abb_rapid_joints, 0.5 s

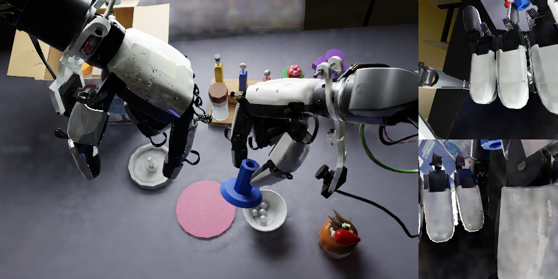R joints -15 -64 67 60 -24 -85, 383 -15 159, -61 74 -28, -80 -56 24, 22, tips 40 95 67, 43 47 72, 22 73 5, 37 71 -9, 48 71 -25. L joints -17 -71 83 138 -84 -79, 344 115 263, -88 4 -46, 14 -93 -35, 69, tips 42 -119 73, 42 -26 77, 22 -72 11, 34 -72 -3, 47 -70 -18. Camera 136 -7 712, 47 7 -88, 1 -100 -8
T_ROB_R: MoveAbsJ [-15.1,-63.8,67.0,59.8,-24.4,-84.7], vmax, fine, tool0;
T_ROB_R: g_MoveTo 22.3;
T_ROB_R: Set_thumb [40.0,94.9,67.1];
T_ROB_R: Set_index [42.9,46.7,72.0];
T_ROB_R: Set_middle [22.1,73.5,4.7];
T_ROB_R: Set_ring [36.7,71.4,-9.1];
T_ROB_R: Set_little [48.4,70.5,-25.3];
T_ROB_L: MoveAbsJ [-17.1,-70.7,82.7,137.8,-84.3,-79.3], vmax, fine, tool0;
T_ROB_L: g_MoveTo 68.8;
T_ROB_L: Set_thumb [41.7,-119.5,73.1];
T_ROB_L: Set_index [42.1,-25.6,77.0];
T_ROB_L: Set_middle [21.9,-72.3,10.9];
T_ROB_L: Set_ring [34.5,-71.7,-3.2];
T_ROB_L: Set_little [47.1,-70.1,-18.2];

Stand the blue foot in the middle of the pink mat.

T_ROB_R: MoveAbsJ [-14.6,-74.7,77.0,64.7,-35.5,-105.9], vmax, fine, tool0;
T_ROB_R: g_MoveTo 7.8;
T_ROB_R: Set_thumb [40.1,95.1,67.2];
T_ROB_R: Set_index [42.9,46.6,72.1];
T_ROB_R: Set_little [48.3,70.5,-25.4];
T_ROB_L: g_MoveTo 74.8;
T_ROB_L: Set_thumb [41.8,-118.7,73.0];
T_ROB_L: Set_index [42.3,-26.5,76.9];
T_ROB_L: Set_ring [34.4,-71.7,-3.3];
